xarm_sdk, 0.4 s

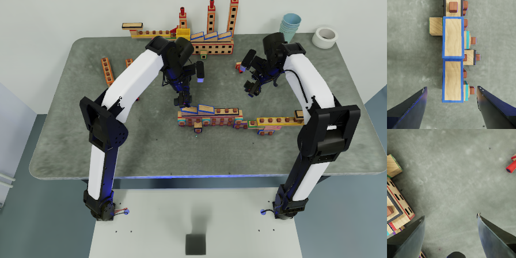R 424 -215 159, 32 25 -91, 83 -54 14, 53. L 356 19 164, 1 -26 -96, -100 -3 -1, 53. Camera -125 -9 823, 48 1 -88, -1 -100 -1
right.set_servo_cartesian([423.7, -215.3, 158.9, 171.0, -22.3, 60.4])
right.set_gripper_position(514)
left.set_servo_cartesian([356.2, 18.5, 164.0, -179.5, -15.3, -88.7])
left.set_gripper_position(514)

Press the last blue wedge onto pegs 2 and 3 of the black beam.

right.set_servo_cartesian([458.1, -244.4, 144.2, 170.2, -27.4, 48.2])
right.set_gripper_position(521)
left.set_servo_cartesian([352.4, 22.3, 167.4, -180.8, -14.5, -88.4])
left.set_gripper_position(518)
